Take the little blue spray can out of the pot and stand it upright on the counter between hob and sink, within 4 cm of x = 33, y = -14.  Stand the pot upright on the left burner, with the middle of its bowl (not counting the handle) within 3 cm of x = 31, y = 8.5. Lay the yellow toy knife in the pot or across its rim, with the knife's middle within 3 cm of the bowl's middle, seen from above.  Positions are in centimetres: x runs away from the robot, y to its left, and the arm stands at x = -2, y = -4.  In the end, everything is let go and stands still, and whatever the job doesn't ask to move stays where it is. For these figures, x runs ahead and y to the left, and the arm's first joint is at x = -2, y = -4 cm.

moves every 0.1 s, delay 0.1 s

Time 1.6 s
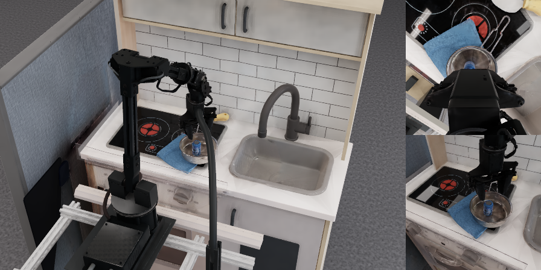C538 R492716524501600504409502459037

hold
R499510500
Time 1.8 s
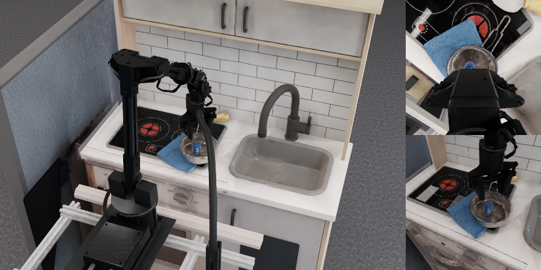C538 R492716524501600503409502459037

R500518500
R500522499
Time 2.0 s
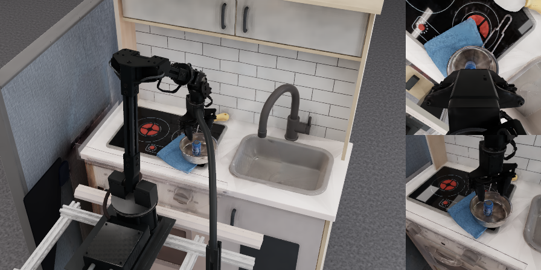C538 R492718524500600503409501459037

R500522499
R499515499500499500491
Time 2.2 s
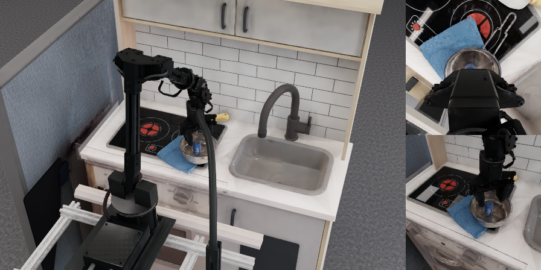C538 R492722523500600502408501460037

R500508499500499499491
R500504500500499499477
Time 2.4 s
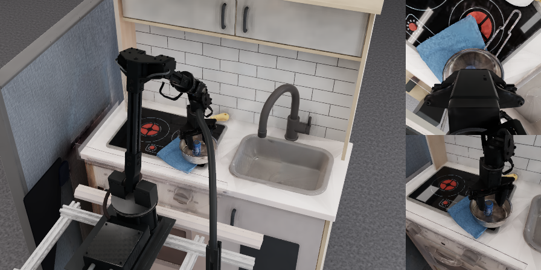C538 R492725523500600502408500460032

R500504500500499499482
R501503500501499499490
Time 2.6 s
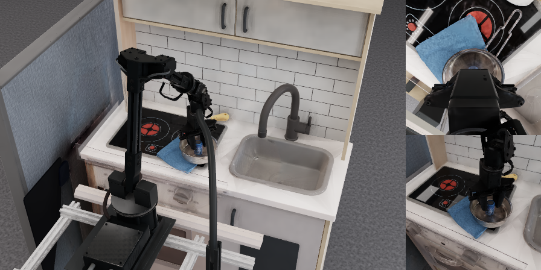C538 R492725523500600502408500460021

R501502500501499499490
R501493499500499499490
